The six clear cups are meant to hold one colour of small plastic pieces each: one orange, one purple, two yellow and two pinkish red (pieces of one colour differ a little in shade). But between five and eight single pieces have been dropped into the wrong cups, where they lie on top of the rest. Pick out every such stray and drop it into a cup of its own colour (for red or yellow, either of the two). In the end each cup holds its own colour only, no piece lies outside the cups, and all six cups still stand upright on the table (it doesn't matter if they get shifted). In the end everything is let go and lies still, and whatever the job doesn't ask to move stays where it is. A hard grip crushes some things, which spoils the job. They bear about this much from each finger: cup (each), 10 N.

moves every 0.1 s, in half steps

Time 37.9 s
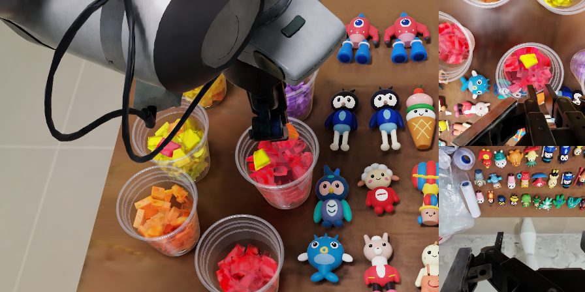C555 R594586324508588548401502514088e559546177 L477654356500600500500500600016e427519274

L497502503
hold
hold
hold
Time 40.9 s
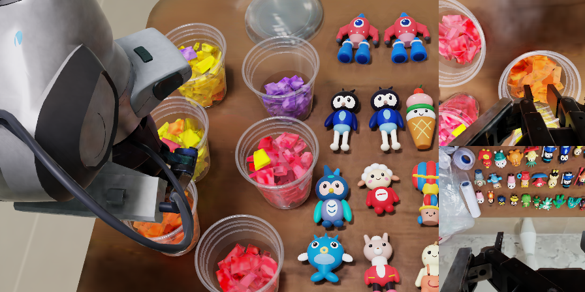C555 R594586324508588548401502514088e559546177 L442664342501600500401501516024e426518260

hold
hold
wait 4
L499488498
L499474498
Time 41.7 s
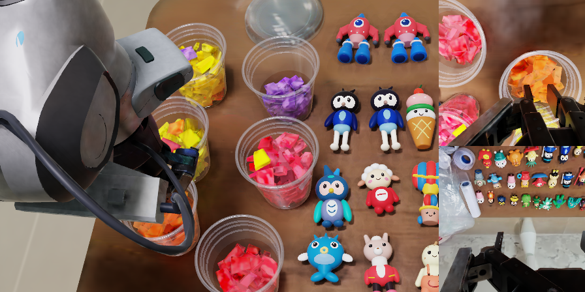C555 R594586324508588548401502514088e559546177 L442664342501600500401501517024e426518259

L500444506500498500500
L498412513500494500500
L499402551500490500500
L502404582502488499500
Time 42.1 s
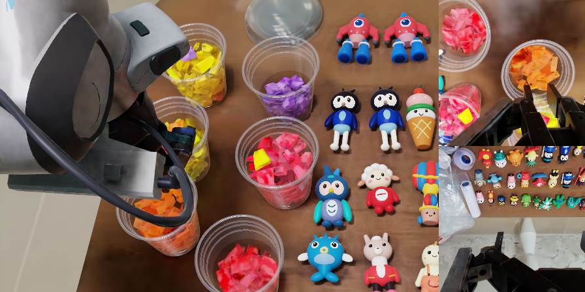C555 R594586324508588548401502514088e559546177 L443656346500600501401500515024e426518256

L503422609500484500507
L500444623498482501507
L500464617493482498507
L503482607492482496500
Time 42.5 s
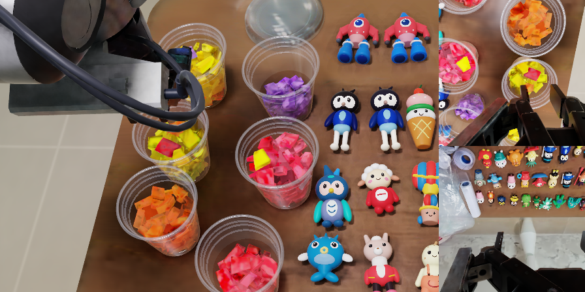C555 R594586324508588548401502514088e559546177 L444646361499600504400499506031e426518260

L504494582490486497500
L503498561490488497500
L500496536493492498500
L497494520494496500500
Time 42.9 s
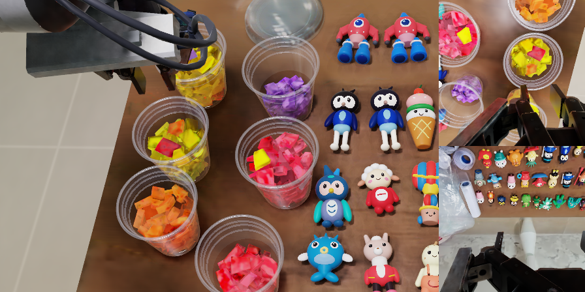C555 R594586324508588548401502514088e559546177 L445647370500600502400500501031e424518270

L493490509
L491490505
L491490503
L491490503
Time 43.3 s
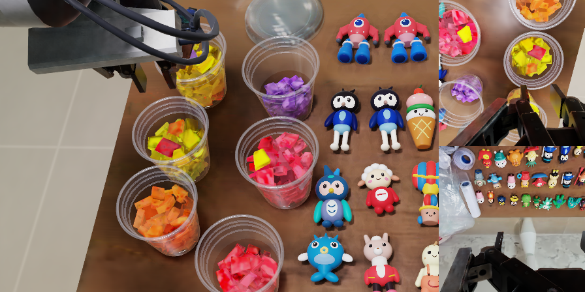C555 R594586324508588548401502514088e559546177 L445647370500600501400500500031e424518271

L491490505
L493494505
L497498503
hold
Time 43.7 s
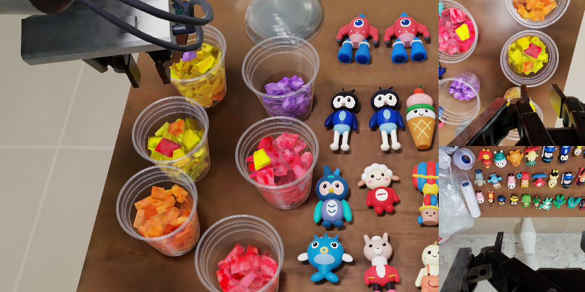C555 R594586324508588548401502514088e559546177 L444645371500600500400500500031e424518271

hold
hold
hold
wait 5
L501514496491500499492
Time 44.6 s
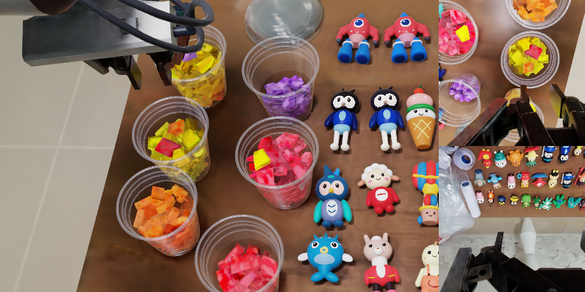C555 R594586324508588548401502514088e559546177 L444646371500600499400500500031e423518272

L502528489482500498492
L503546484468500499492
L502558487457500499500
L502568495457498499500
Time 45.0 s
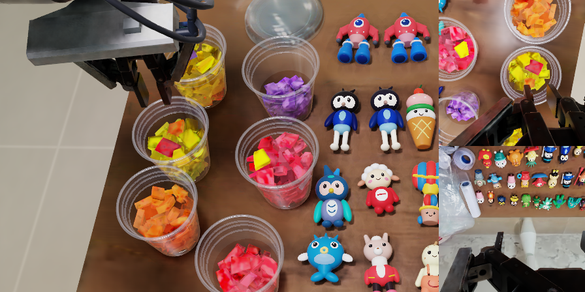C555 R594586324508588548401502514088e559546177 L444651367499599485400499502023e422520279

L503576503459496498500
L504580505471494498500
L504578505483494500500
L503560501492494501500
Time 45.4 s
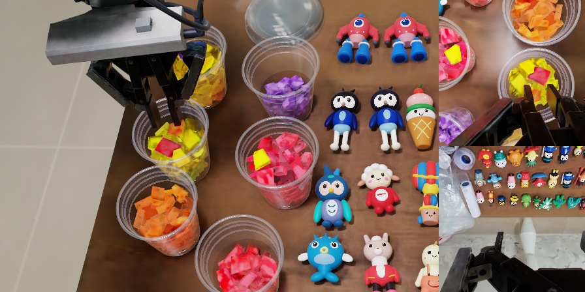C555 R594586324508588548401502514088e559546177 L444662367501596471400501502023e418525295

L503540501
L504518505
L503506508503496503500
L502502510503496503500
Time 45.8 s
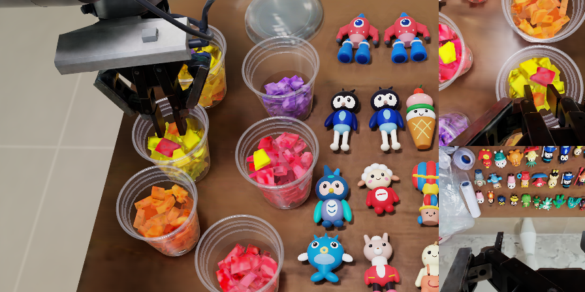C555 R594586324508588548401502514088e559546177 L444666367501595469400502501023e417527299

L502502512503496503500
L502504510
L503506509
L504506505
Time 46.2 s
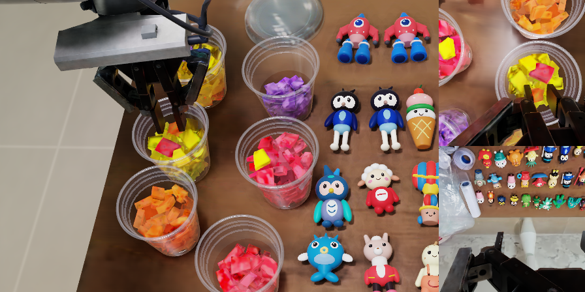C555 R594586324508588548401502514088e559546177 L444666368501595470400502502023e417527299

L503506503
L503506503
L503506503
L503508503
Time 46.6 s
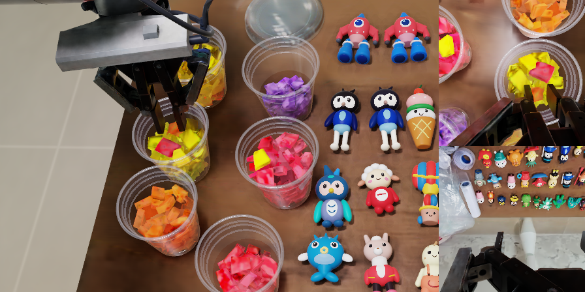C555 R594586324508588548401502514088e559546177 L444667369501595470400501500023e417528300

L505510502
L505512502
L503512501
L501510502
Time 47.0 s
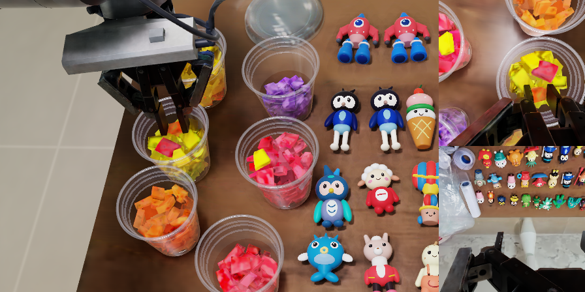C555 R594586324508588548401502514088e559546177 L444668369501595470400501500023e417528301

L501506502
L501502502500500500476
L500502500501500502476
L500502500501500502477
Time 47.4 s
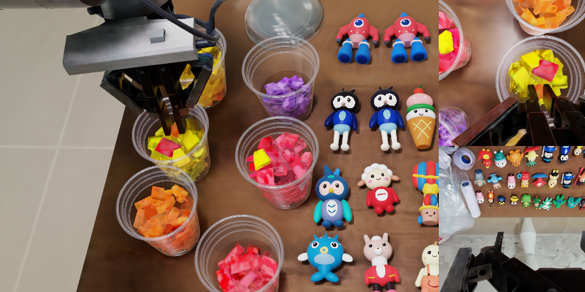C555 R594586324508588548401502514088e559546177 L444668369500596470400500500014e417529301

L500502500500500500486
L500502500500500500486
L499502498500500500486
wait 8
L501484497
L501468496
L500440494
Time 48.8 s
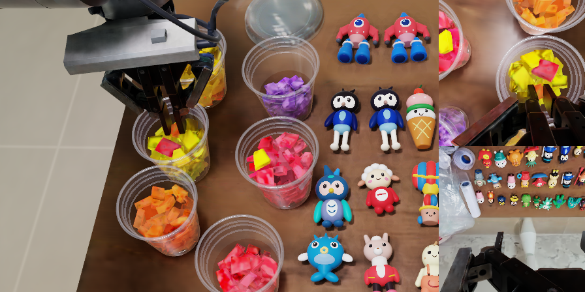C555 R594586324508588548401502514088e559546177 L444668369500596471400500500014e417528301

L499412492
L500400489
L503398486
L507424485
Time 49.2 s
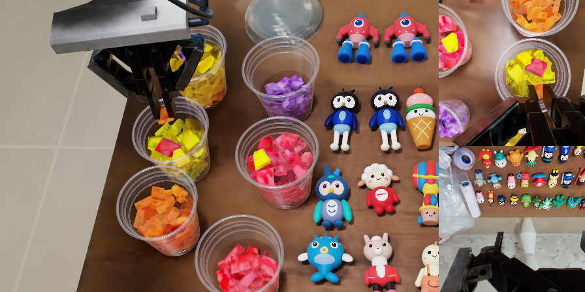C555 R594586324508588548401502514088e559546177 L443660370498596472400498499014e418526296

L509450484
L511470483498502494490
L512480481495502493490
L512480481495502493490
L512480481495502493490
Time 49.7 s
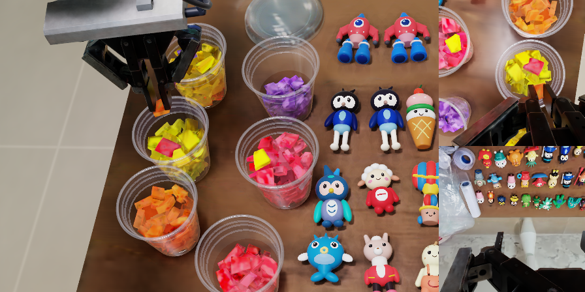C555 R594586324508588548401502514088e559546177 L443657370498596472400498499014e419525294

L512480481495502493490
L507480485
L503482490
L500486494
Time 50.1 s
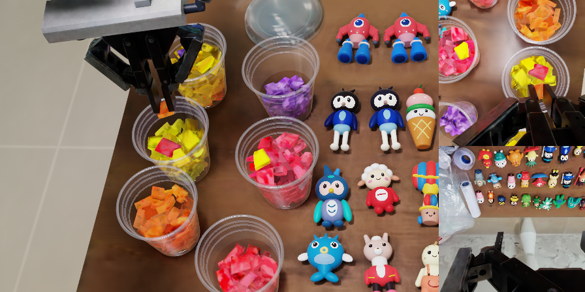C555 R594586324508588548401502514088e559546177 L445655368500595470400500500014e419524293

L497492497
L497500497
L495504498
L496506499
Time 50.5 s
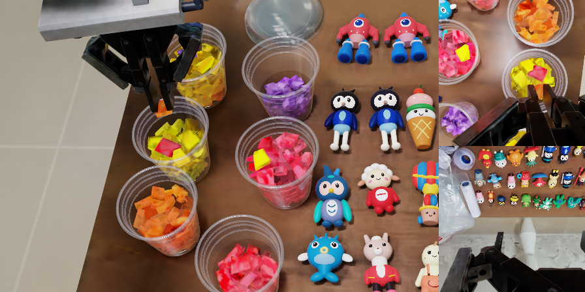C555 R594586324508588548401502514088e559546177 L444654368500595470400500500014e419524291

L498504501
L501502504
L503502503
L504502505
L501502504
L501502504
L501502504
L500502487506500500490
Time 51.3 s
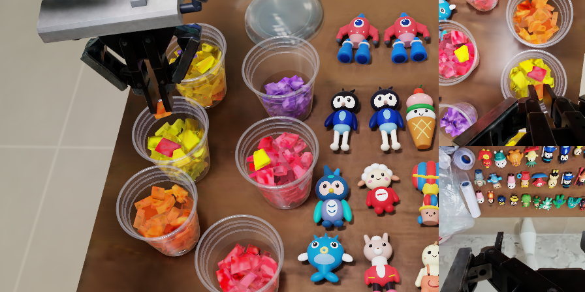C555 R594586324508588548401502514088e559546177 L444654368500596470400500500014e419523291

L497502469511500500490
L491502422517500500490
L484496378522500503490
L477490355529500504490
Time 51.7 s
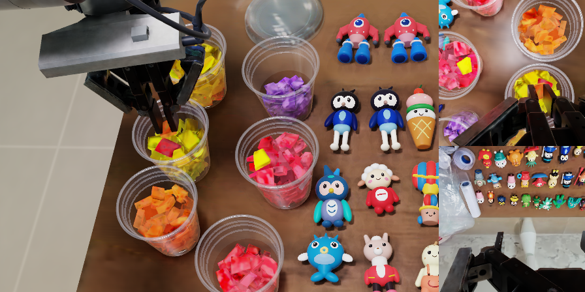C555 R594586324508588548401502514088e559546177 L445657360503597476400503499014e421521282

L472484346532500506490
L474490380534500507490
L478500416534500507490
L487524458532502506490
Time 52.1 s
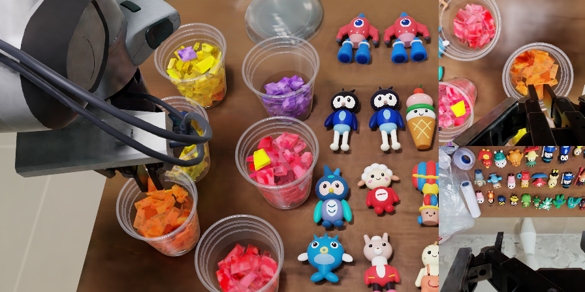C555 R594586324508588548401502514088e559546177 L442657343501600492400501498014e426518259

L496544484525502504490
L505542496515502501490
L510532498
L515518501499500498514
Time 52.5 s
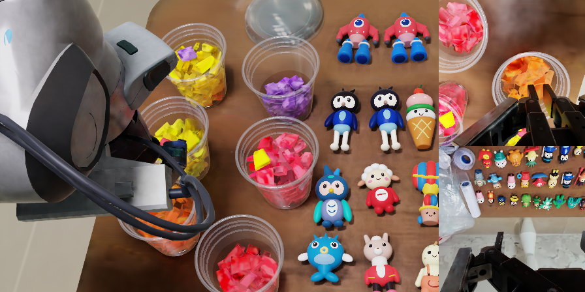C555 R594586324508588548401502514088e559546177 L440662342499600501400499499014e427518256

L518510504499500498508
L518506504499500498508
L518506504
L518506504
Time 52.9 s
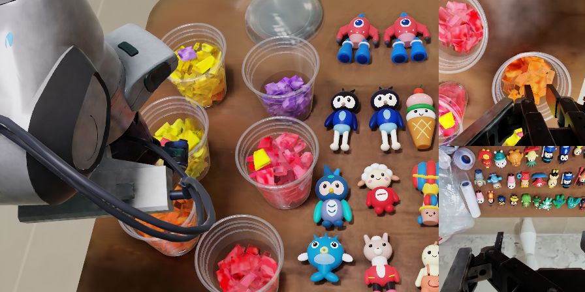C555 R594586324508588548401502514088e559546177 L440662342499600501400499499022e427518257

L518506502
L516504503
L510502505
L504498505
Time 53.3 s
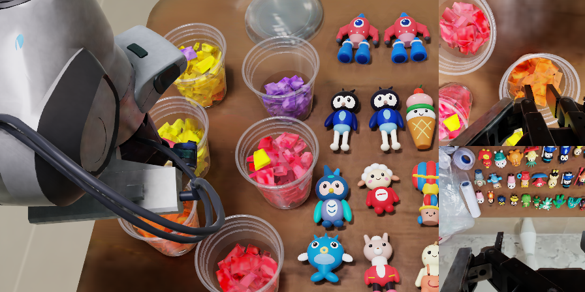C555 R594586324508588548401502514088e559546177 L442663342500600501400500499022e427518258

L499498504
L497498503
L496498499
L494498500
L496498499
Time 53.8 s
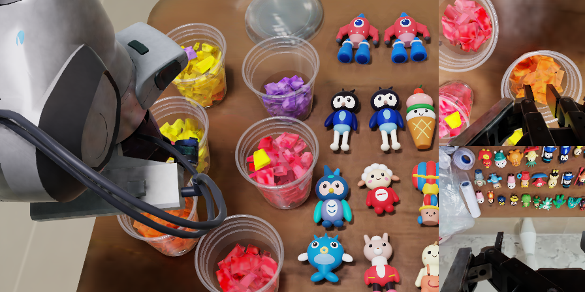C555 R594586324508588548401502514088e559546177 L442663342501600501400501499022e426518259

L496498499
hold
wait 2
L499494498
L499488498
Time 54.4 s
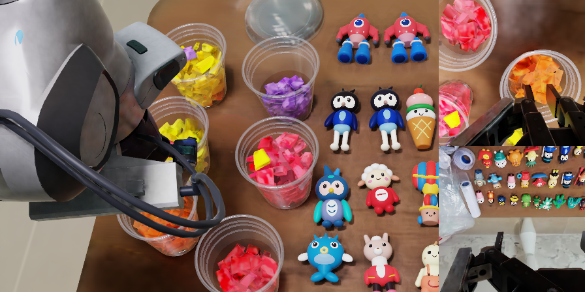C555 R594586324508588548401502514088e559546177 L442663343500600501400500499022e426518259

L497470499498520501500
L497454499498538501500
L496436508500564500500
L495422517503582501500
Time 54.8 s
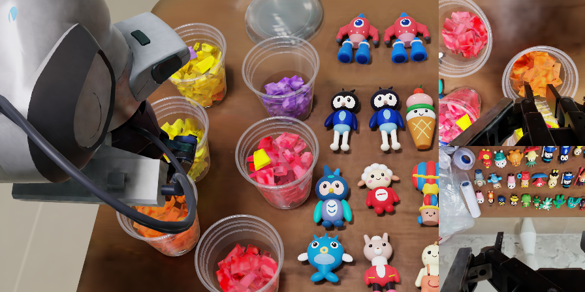C555 R594586324508588548401502514088e559546177 L443660343501600499401501513022e425518257

L495426534504600501515
L497434550504614501515
L499448562503624501514
L502462570500630500500
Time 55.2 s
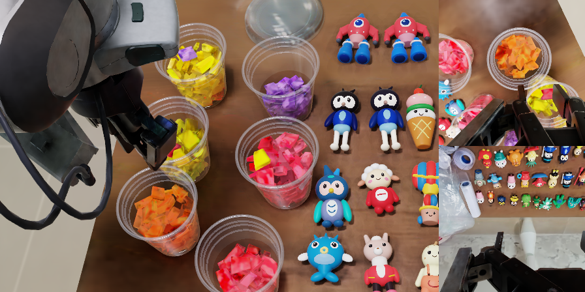C555 R594586324508588548401502514088e559546177 L442650350500600501422500563037e423518253

L507474566498630501500
L510486564496630501500
L511494554496620501500
L510498545494612502500
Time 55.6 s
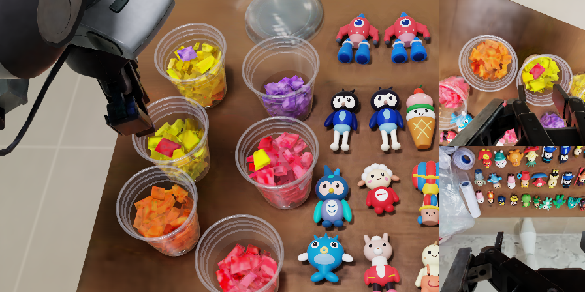C555 R594586324508588548401502514088e559546177 L442646360500600502484498599037e420517260

L508498533496594499500
L506498523496580499500
L505498515498554501500
L505498507498532501500
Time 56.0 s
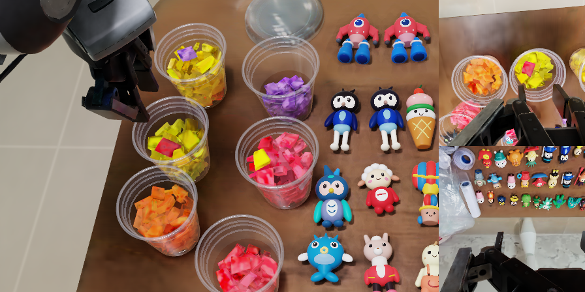C555 R594586324508588548401502514088e559546177 L442646363500600501520499598037e420517264

L505498502498516501500
L504498501498510501500
L504498501498506501500
L503498501497506499500
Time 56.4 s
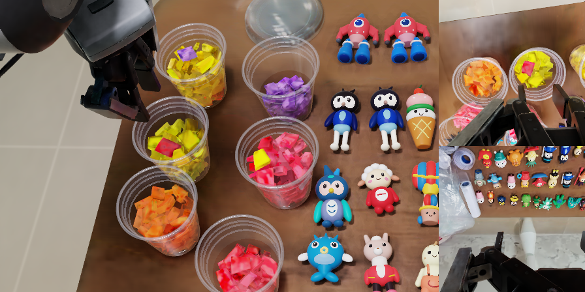C555 R594586324508588548401502514088e559546177 L443645363500600501524500597037e420517264

hold
hold
hold
hold
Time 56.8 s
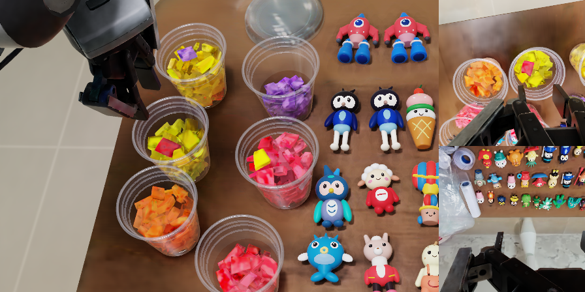C555 R594586324508588548401502514088e559546177 L443645363500600500526500596037e420517264

hold
hold
hold
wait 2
L505514502494498489491
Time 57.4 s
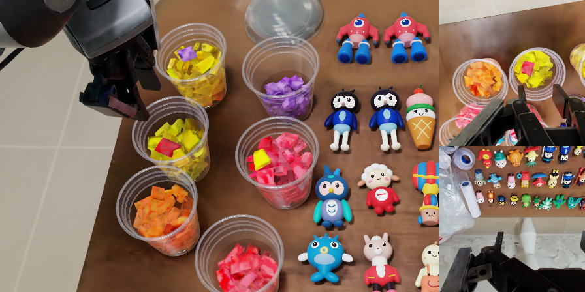C555 R594586324508588548401502514088e559546177 L443645363500600499526500597037e420518266

L508530505489498481491
L507548508480498469492
L506560511473498461500
L506572511473498461500
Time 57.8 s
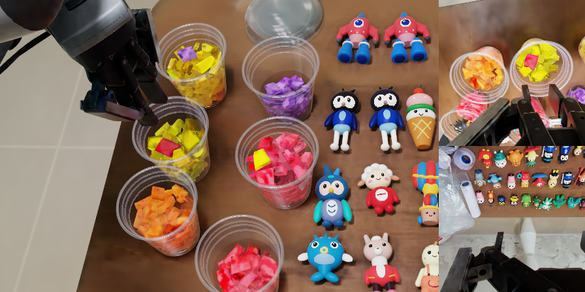C555 R594586324508588548401502514088e559546177 L444651363517598490526505596028e419518272

L505578513474498465500
L505576513484498478500
L505572509490498489500
L505552507496498495500
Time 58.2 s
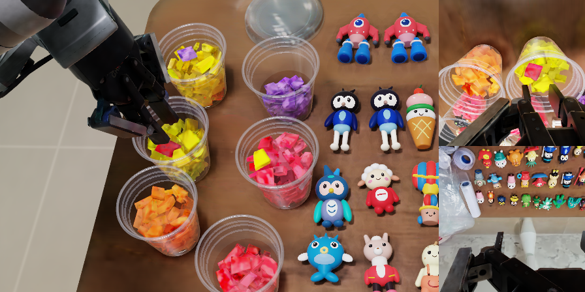C555 R594586324508588548401502514088e559546177 L444661364528594481527511596028e420521285

L503536508
L499520504
L496510501
L496506499
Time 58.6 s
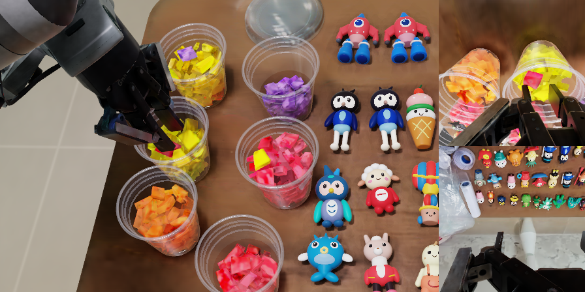C555 R594586324508588548401502514088e559546177 L444665364529593480527512596028e420523290

L494504496
L494506496
L492506495
L492506495
L492508495
L492508495
L492508495
L493512492
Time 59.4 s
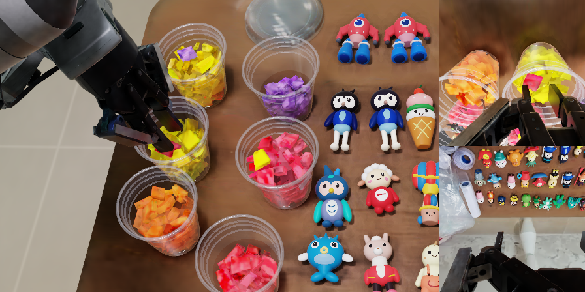C555 R594586324508588548401502514088e559546177 L444666364530594481526511596028e420523290

L495512493
L501512496
L504510499
L504508501
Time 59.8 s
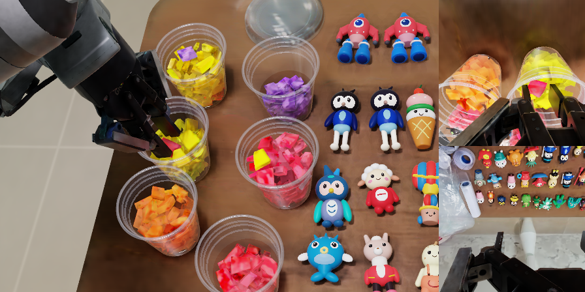C555 R594586324508588548401502514088e559546177 L443668363530594482526511596028e420523290

L504506501
L504504501501500502471
L504502501500500500471
L504502501500500500472
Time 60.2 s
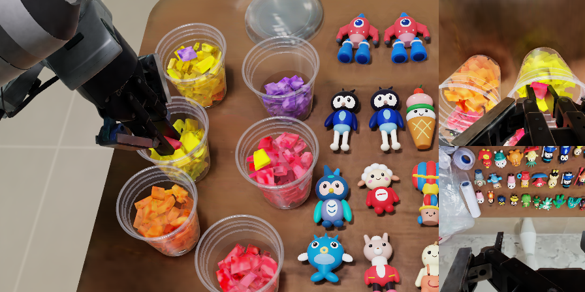C555 R594586324508588548401502514088e559546177 L443668363529594482526510596018e420523291

L504500499500500500481
L502502499500500500481
L502502499500500500481
hold
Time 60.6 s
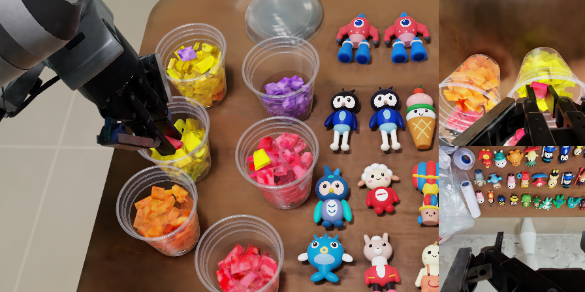C555 R594586324508588548401502514088e559546177 L443668363529594482526510596018e420523290

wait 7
L500484500
L500466500
L504430499501496504490
L505396496503490508490
L521392465504484511490
L533404433506480517490
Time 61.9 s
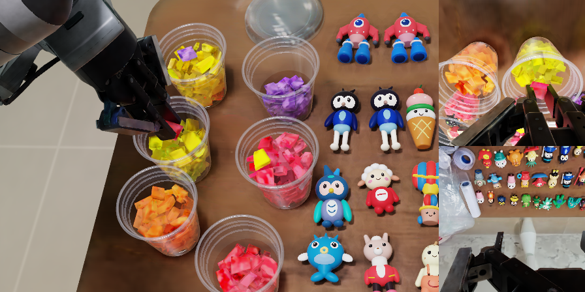C555 R594586324508588548401502514088e559546177 L445662365529594484521510597018e420521285

L552436384507476521490
L564462347509474524490
L569478331512472528490
L566484329513470529490
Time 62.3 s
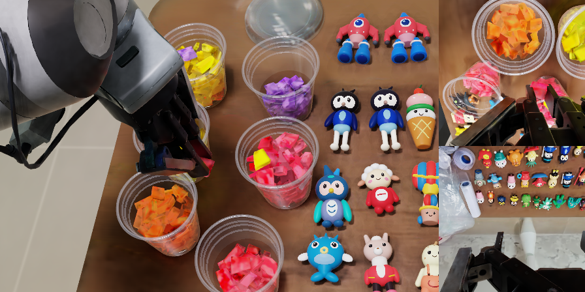C555 R594586324508588548401502514088e559546177 L457657345521597489505510599018e421518264

L556482348515470529490
L548480368515468529490
L528488411513470525490
L513498447513472523490
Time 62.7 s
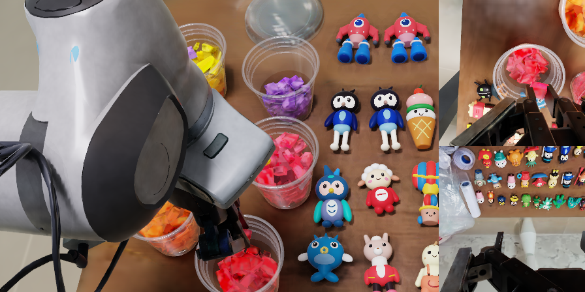C555 R594586324508588548401502514088e559546177 L466657325509599495489506599018e421518247

L497534480511478519490
L489568500509482518490
L488568507505488513490
L494560506499492509490
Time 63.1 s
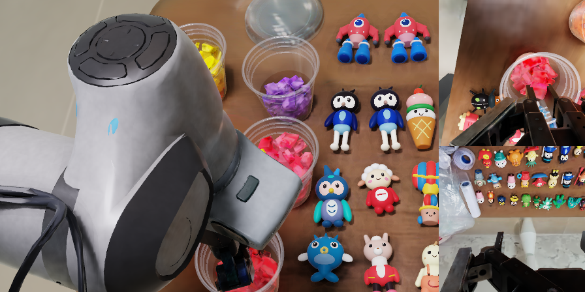C555 R594586324508588548401502514088e559546177 L465665323502600501480499598018e424518248

L501538508497496503514
L505516509499498503508
L509500512499500503508
L509492514
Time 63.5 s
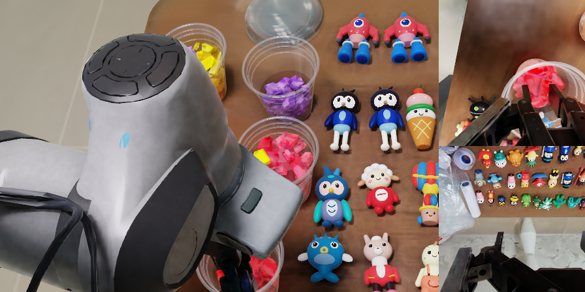C555 R594586324508588548401502514088e559546177 L464669323501600499478501598028e427518256

L507488514
L507490512
L505492509
L501494504
